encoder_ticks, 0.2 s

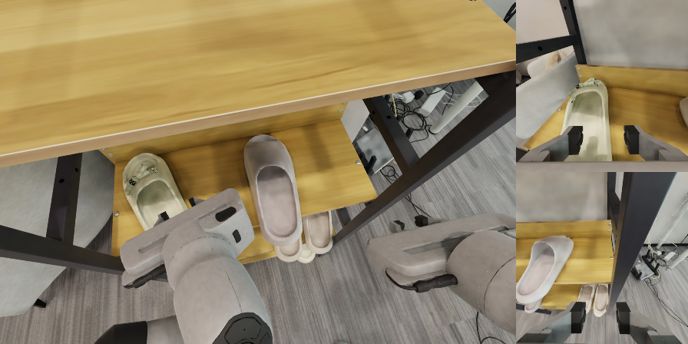R joints 9 -38 -3 -94 -6 96 50, 341 -245 817, 64 0 -77, -1 -100 0, 31. L joints 20 -31 -29 -99 15 118 14, 463 125 777, 75 30 -59, 32 -94 -7, 44. Camera 290 12 1216, 44 -9 -89, -22 -98 -1
2148,1612,2019,978,1980,3135,2617,31,2270,1699,1715,924,2213,3387,2211,44

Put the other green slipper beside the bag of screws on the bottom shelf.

2148,1612,2019,978,1980,3135,2617,32,2277,1714,1714,903,2220,3424,2206,45
